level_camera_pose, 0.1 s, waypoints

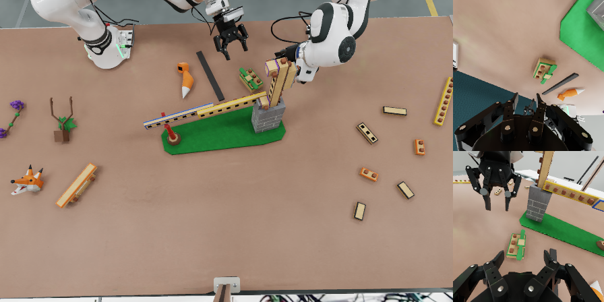R 29 917 757, 38 66 -65, -79 -14 -60, 90. L 170 884 712, -47 73 50, -70 3 -71, 47. Camera 1046, -2 94 34, 100 2 0
R507729439538566435421486440090 L542721428453573550430503429047

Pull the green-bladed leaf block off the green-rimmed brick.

R512742443539570440417498444089 L538723430469586541424504435047
